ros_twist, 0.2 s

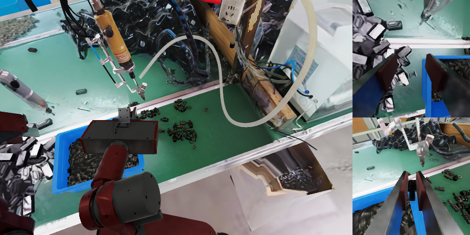R 475 43 111, 86 23 -45, 19 -97 -13, 11. L 358 308 122, 41 2 -91, 43 -88 18, 45. Camera 226 -174 543, 49 18 -85, 19 -98 -9

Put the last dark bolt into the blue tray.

right_twist: {linear: {x: -0.157, y: 0.209, z: -0.038}, angular: {x: -0.42, y: 0.33, z: 0.78}}
right_gripper: {position: 0.000}
left_twist: {linear: {x: 0.000, y: 0.000, z: 0.000}, angular: {x: 0.00, y: 0.00, z: 0.00}}
left_gripper: {position: 0.045}
